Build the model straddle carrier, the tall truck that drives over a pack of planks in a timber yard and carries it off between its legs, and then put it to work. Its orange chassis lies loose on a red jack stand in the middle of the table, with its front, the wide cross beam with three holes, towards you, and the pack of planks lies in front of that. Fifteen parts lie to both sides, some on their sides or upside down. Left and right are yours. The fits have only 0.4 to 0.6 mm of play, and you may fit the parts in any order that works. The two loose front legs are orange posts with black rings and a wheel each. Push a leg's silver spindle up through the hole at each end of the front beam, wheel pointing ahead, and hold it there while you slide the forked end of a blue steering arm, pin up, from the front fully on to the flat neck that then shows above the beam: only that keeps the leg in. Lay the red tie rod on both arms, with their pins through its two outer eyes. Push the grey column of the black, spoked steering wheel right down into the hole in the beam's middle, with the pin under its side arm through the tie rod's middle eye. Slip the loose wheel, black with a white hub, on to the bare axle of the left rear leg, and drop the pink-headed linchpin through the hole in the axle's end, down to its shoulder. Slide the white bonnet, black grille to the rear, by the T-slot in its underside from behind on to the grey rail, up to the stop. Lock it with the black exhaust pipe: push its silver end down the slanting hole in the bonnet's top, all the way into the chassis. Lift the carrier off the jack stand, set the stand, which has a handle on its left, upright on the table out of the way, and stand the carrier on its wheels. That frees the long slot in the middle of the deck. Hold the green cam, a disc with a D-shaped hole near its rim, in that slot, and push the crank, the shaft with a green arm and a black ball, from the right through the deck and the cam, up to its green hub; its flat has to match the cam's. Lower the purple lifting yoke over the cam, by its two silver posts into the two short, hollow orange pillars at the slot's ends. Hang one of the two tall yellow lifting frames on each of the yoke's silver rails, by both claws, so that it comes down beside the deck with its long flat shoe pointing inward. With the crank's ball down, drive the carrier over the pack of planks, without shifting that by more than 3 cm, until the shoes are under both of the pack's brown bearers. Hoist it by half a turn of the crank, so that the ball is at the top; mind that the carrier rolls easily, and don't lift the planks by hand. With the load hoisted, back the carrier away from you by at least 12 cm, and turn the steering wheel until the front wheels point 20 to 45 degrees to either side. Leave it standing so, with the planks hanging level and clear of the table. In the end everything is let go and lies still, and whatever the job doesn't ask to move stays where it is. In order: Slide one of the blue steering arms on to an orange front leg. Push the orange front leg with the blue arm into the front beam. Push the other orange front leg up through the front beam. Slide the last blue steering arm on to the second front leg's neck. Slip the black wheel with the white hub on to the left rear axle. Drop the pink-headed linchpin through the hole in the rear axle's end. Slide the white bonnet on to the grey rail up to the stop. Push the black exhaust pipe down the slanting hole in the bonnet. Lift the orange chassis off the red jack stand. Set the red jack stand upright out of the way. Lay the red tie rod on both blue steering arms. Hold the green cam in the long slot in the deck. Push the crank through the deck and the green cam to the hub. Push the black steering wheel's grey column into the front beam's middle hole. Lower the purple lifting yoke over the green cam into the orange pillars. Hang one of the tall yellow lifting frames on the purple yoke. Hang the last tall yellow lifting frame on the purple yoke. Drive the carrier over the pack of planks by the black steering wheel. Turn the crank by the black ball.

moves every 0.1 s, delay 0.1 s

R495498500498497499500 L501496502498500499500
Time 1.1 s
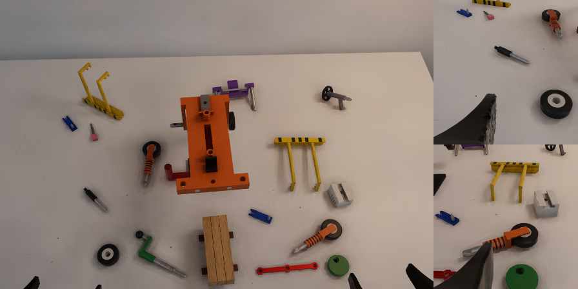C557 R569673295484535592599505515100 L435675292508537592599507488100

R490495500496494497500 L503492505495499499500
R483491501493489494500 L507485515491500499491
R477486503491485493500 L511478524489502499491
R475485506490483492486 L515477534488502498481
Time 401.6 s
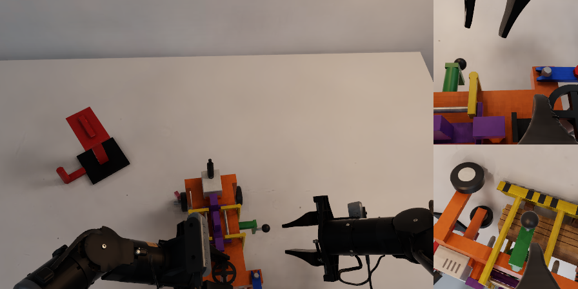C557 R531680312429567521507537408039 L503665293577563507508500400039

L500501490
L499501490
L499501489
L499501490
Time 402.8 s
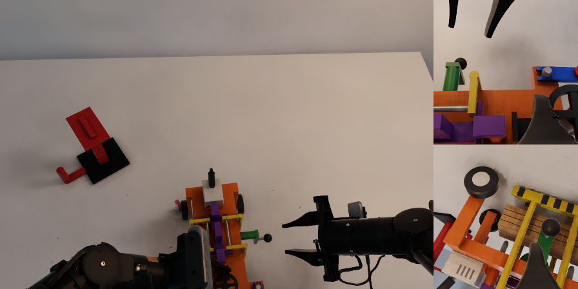C557 R531680312429567521507537408039 L503665288578563507509500400039

hold
hold
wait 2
R493506502
R487511504
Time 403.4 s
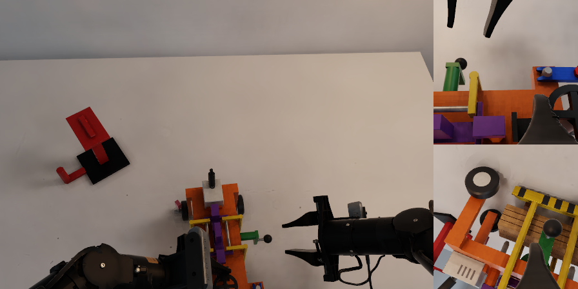C557 R531680312429567521508538408039 L503665288577563507508500400039

R488511504
R490513505
R491513505
R491514504
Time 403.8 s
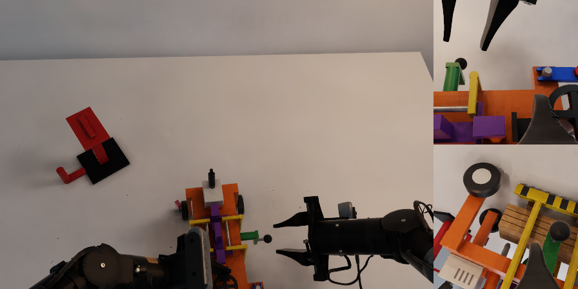C557 R527682313428566522508538408039 L503665288577563507508500400039

R493511503
R495510503
R495509503
R494510503
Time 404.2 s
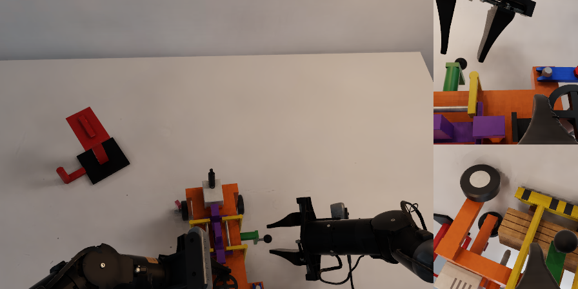C557 R525685314428566522508538408039 L503665288577563507508500400039

R495509502
R495508503
R496508503
R497507502499500500489
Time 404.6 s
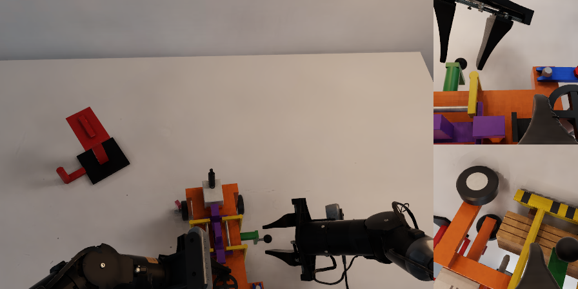C557 R523687314428566522508538408039 L503665288577563507508500400039

R499505502499500500489
R500504502499500500494
R500503501
R499503501
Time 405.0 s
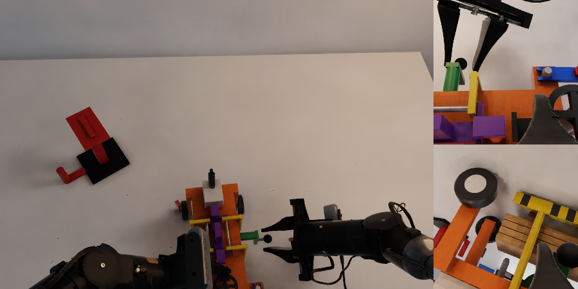C557 R522687315428566521507538408029 L503665288577563507508500400039

R499503501
R499502501500500500494
R500500502500500500494
hold
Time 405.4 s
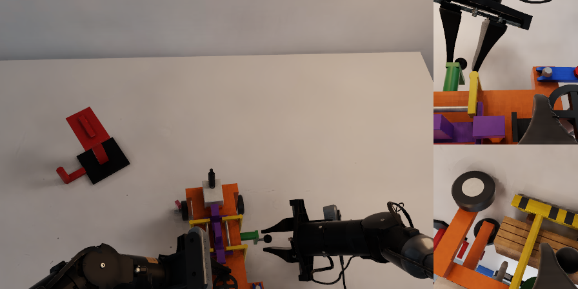C557 R522688315429567521507537407025 L503665288577563507508500400039

hold
hold
hold
R500500500500500500476
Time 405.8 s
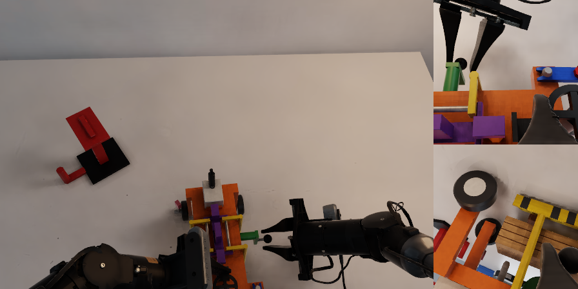C557 R522688315428567521507537407024 L503665288577563507509500400039

R500500499500500500476
R500500499500500500485
R500500499500500500485
R500500500500500500485
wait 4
R499499505
R499497510
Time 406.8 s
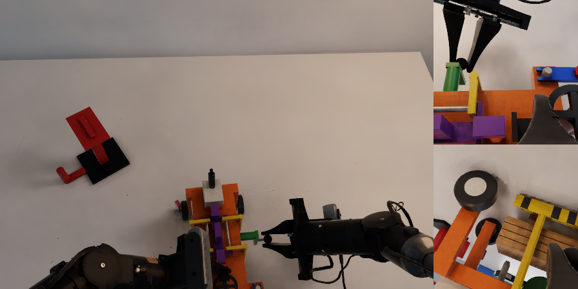C557 R522688315428567521507537408016 L503665288577563507509500400039

R499494514
R498491515
R498489514
R499486512
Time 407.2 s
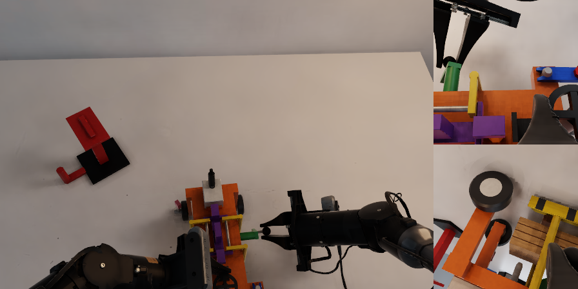C557 R522687319429567521508538408016 L503665288577563507509500400039

R499483509
R499481507
R499479504
R500476502
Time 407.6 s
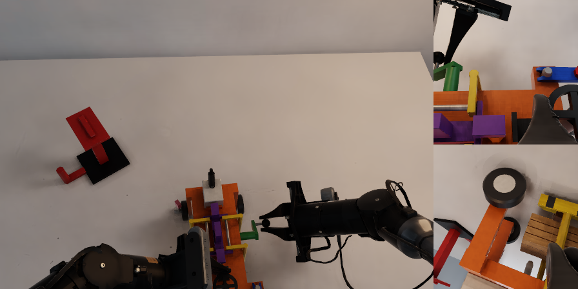C557 R522684322429568520508536407016 L503665288577563507509500400039

R500474498
R499475494
R499476490
R499476488502498501490
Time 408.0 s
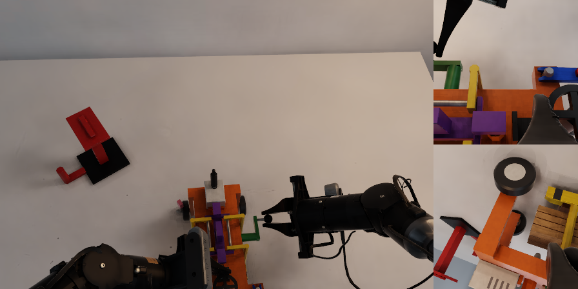C557 R522679322430568521506535407016 L503665288577563506508500400039

R498480486502497501490
R498483485502497501490
R498488488502497501490
R498491487501497501490
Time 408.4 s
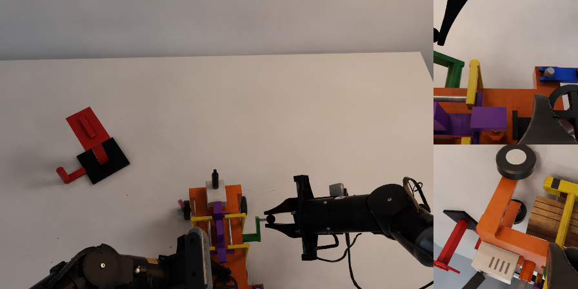C557 R523675320430568523505536407016 L503665288577563506508500400039

R498492486501497501490
R498493487501497501490
R498494486501497501490
R498495485501496501490
